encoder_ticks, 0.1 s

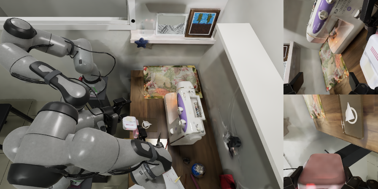R joints 24 10 -29 -143 62 97 -44, 344 -114 173, -29 86 -41, -25 -48 -84, 81. L joints 12 -49 -82 -139 14 120 -30, 300 -25 303, 73 49 -48, -24 -48 -84, 88. Camera 376 -380 1064, -1 50 -86, 100 1 0
2323,2164,1721,416,2748,3154,1544,81,2187,1489,1116,465,2209,3418,1705,88

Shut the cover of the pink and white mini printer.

2338,2052,1740,383,2731,3178,1631,41,2185,1491,1119,462,2208,3420,1707,88
